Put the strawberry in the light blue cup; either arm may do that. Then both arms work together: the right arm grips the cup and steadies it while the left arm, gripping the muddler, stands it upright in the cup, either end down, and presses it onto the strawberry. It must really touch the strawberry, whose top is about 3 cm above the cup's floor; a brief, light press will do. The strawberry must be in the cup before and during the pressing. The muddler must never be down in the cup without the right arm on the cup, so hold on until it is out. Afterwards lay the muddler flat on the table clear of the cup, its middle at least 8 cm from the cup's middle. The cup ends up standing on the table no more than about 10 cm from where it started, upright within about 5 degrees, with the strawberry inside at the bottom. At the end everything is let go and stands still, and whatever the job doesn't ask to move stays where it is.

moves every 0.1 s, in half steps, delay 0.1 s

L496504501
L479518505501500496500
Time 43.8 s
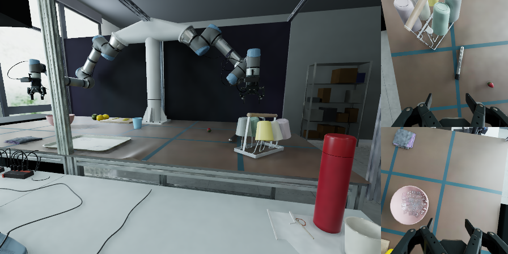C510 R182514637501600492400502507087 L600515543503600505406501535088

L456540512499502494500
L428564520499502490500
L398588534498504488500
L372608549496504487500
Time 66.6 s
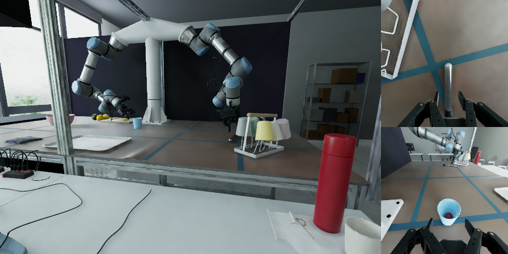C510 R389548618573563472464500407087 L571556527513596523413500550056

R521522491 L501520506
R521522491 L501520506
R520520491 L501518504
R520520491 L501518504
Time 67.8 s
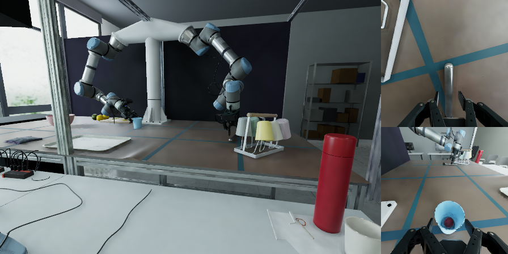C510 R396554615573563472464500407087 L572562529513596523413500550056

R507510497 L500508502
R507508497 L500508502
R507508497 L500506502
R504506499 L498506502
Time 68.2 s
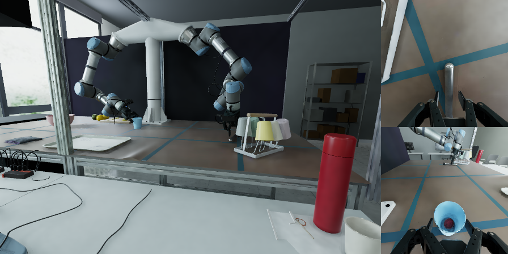C510 R397554615573563472464500407087 L572562529513596523413500550056

R504506499 L498506502500500500495
R502506498 L498506502500500500495
R504506499 L500508502500500500495
R505508497 L500508502
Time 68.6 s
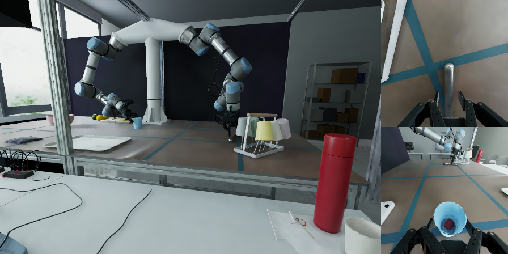C510 R397555614573563472464500407087 L572563529513596523413500550055

R505508497 L500508502
R505508497 L499510504
R505508497 L499510504
R504508499 L499510504
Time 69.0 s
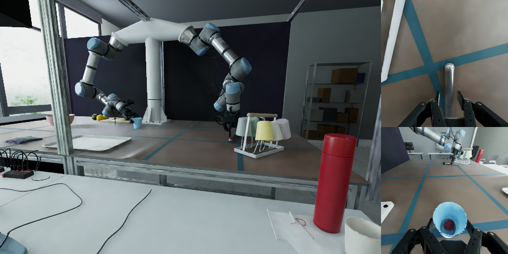C510 R398556614573563472464500407087 L572564529513596523413500550051

R504506499 L500508502
R502504498500498500460 L500506502500500500460
R500504500500498500460 L500504502500500500460
R500502500500498500460 L498502502500500500460
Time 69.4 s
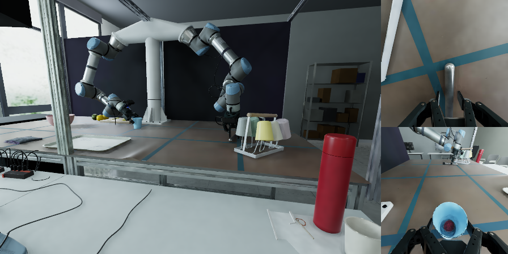C510 R399556614573563472464500407087 L572565529513596523413500550051

hold
R498502498498500500460 L500502502500500500460
R498502498498500500460 L500502502500500500473
R498502498500500500460 L500500500500500500478
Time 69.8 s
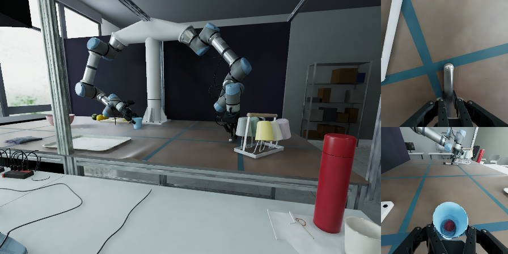C510 R399556614573562472464500407071 L572565529513597523413500550023

R498502498500502500460 L500500500500500500478
L500500500500500500478
hold
hold
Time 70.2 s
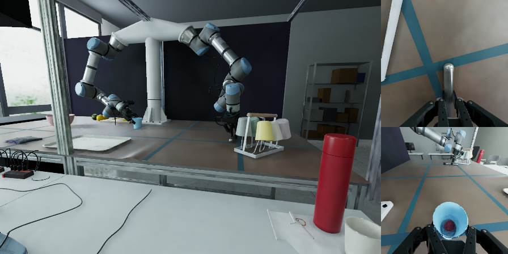C510 R399556614573562472464500407071 L572565529513597523413500549023

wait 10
L500470500
L500440500
L463414517492508513490
L427398532482516528490
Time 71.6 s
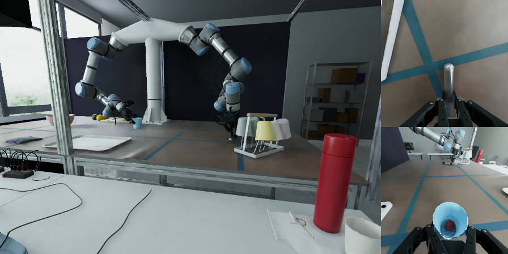C510 R399556613573562472464500407071 L572563530513597523413500550023

L392392549474522539490
L368388560469526548490
L394412550476520539490
L388410553474522541490
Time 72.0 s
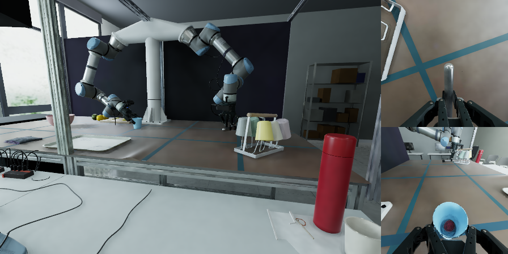C510 R399556613573562472464500407071 L561551534501599513418493556023

L383408554474522541490
L370400560471526546490
L357394567469528550490
L387416555474522539490
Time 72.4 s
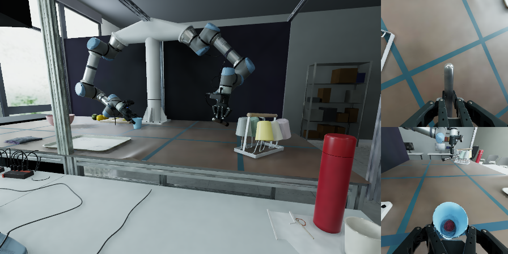C510 R399556613573562472464500407071 L550542540487599504424487563023

L385412556474522541490
L381410558474524541490
L368400562471526546490
L357392567469528550490
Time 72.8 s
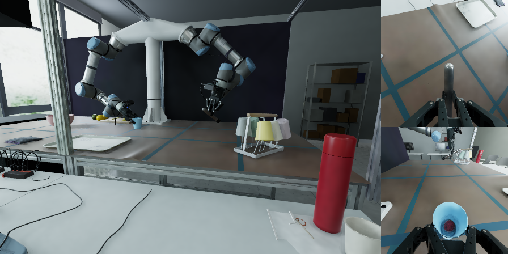C510 R399556613573562472464500407071 L533530547467594494435482574023

L389414555474522539490
L387412557474522541490
L383410558474524543490
L370400562471526546490
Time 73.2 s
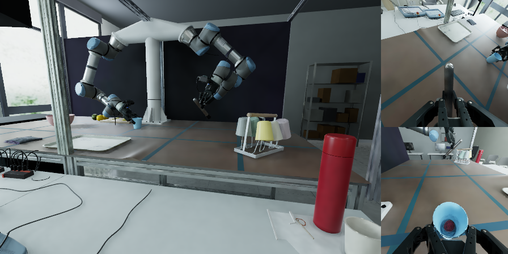C510 R399556613573562472464500407071 L518518554450586488446480582023

L359392567469528550490
L389414553474522541490
L387412555474522541490
L383408558474522543490
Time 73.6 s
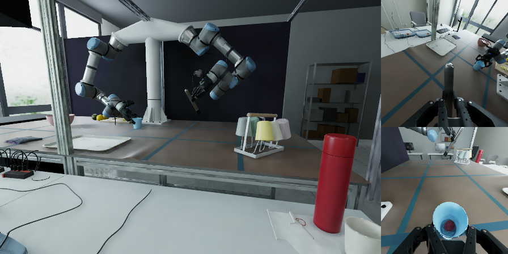C510 R399556613573562472464500407071 L503507562434573485459481589023

L407426545479518533490
L431444533484514526490
L459466520490508515490
L479480509495504509490
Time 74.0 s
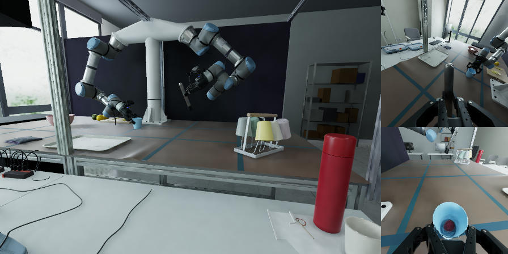C510 R399556613573562472464500407071 L492499567423562485468484594023

L489490505
L494494501
L496496499
hold
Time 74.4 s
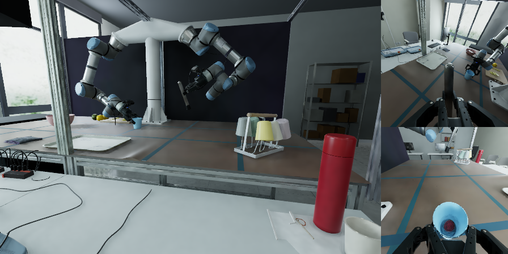C510 R399556613573562472464500407071 L490497568421559485470485594023

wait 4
L486506500498502500490
L441514502493506503490
L376530509487514508490
L296546526482520516490
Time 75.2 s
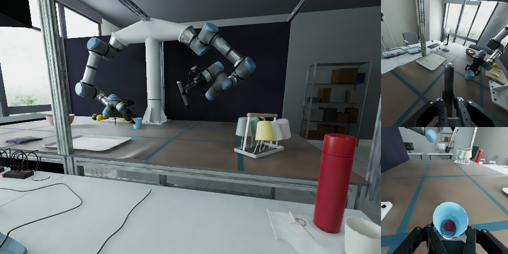C510 R399556613573562472464500407071 L487497568420558485471486595023

L223558556477524523490
L266548554481520520490
L227550591478520525490
L298536574485514520490
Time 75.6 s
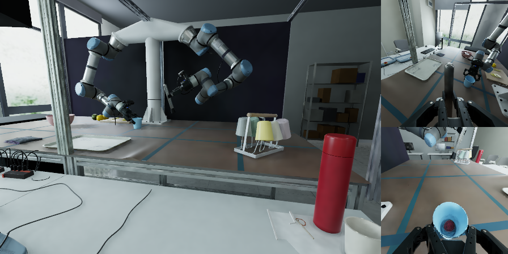C510 R399556613573562472464500407071 L460503572415551487480492598023

L260538613484516526490
L319528594489512521490
L281528633488512525490
L262522666490510529490
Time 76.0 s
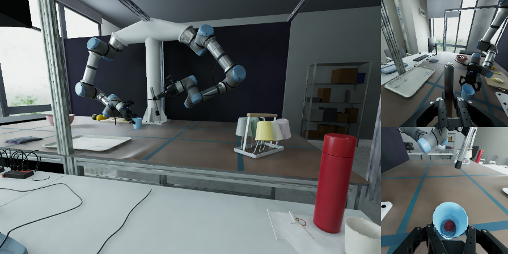C510 R399556613573562472464500407071 L434508583410542490487497599023

L306516642493508523490
L308510659493504523490
L333504654495502522490
L364500632497502518490
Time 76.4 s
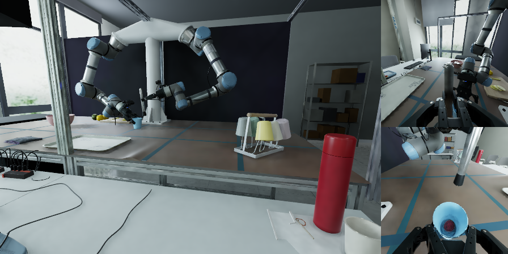C510 R399556613573562472464500407071 L409510601406532492491499600023

L406498596498500512490
L443498561499500508490
L471500532
L486502516
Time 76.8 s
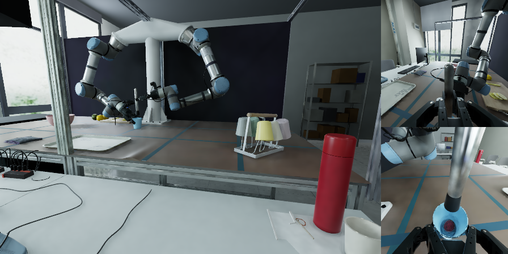C510 R399556613573562472464500407071 L396509613404526492491500600023

L493502509
L497500506
hold
hold
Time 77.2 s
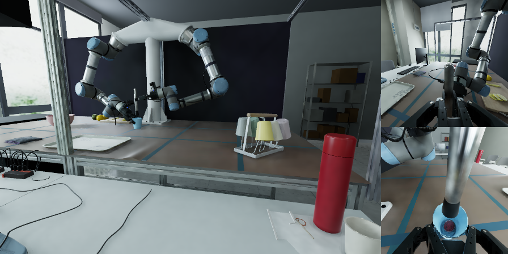C510 R399556613573562472464500407071 L394510615404526492491500600023

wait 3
L502508498
L503516496
L503524496
L501530496
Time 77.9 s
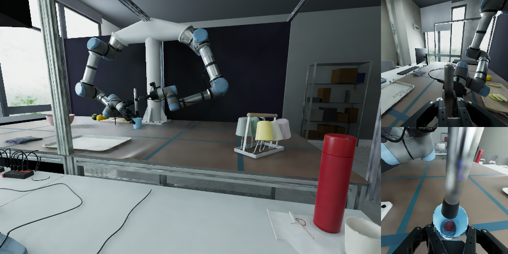C510 R399556613573562472464500407071 L394510615404525492491500600023

L501532496
L498534498
L498534498
L498534498
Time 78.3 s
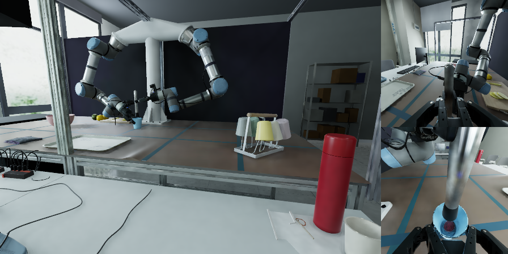C510 R399556613573562472464500407071 L395514614404525492491500600023

L500528498
L500528498
L500530498
L500532498
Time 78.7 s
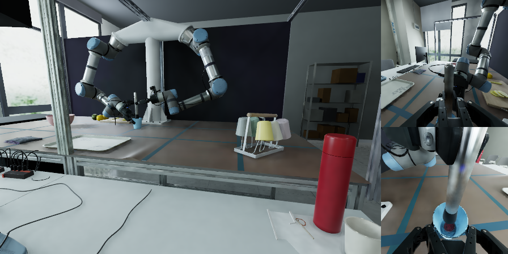C510 R399556613573562472464500407071 L395517614404525492491500600023

L500532498
L500534498
L500534498
L498534498
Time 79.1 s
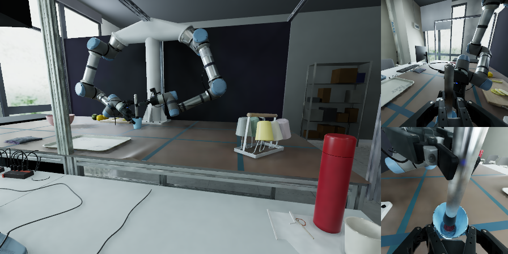C510 R399556613573562472464500407071 L395521614404525492491500600023

L498534498
L498528498
L500524498
L500520500
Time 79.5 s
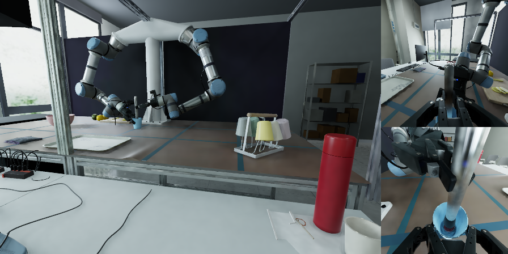C510 R399556613573562472464500407071 L395525614404525492491500600023

L500516500
L500514500
L498514500
L498514500
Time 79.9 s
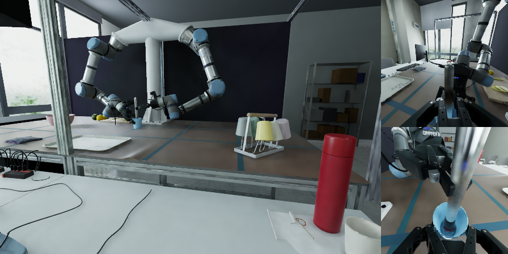C510 R399556613573562472464500407071 L395527614404525492491500600023

L498514500
L498514500
L500514500
L500516500
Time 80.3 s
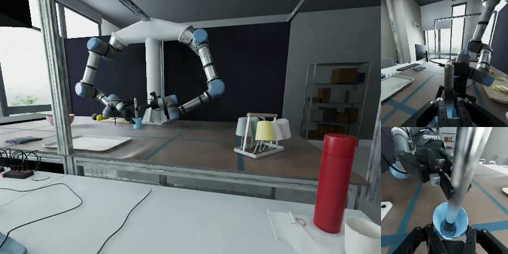C510 R399556613573562472464500407071 L395528614404525492491500600023

L500518500
L502520500
L500500500500500500490
hold
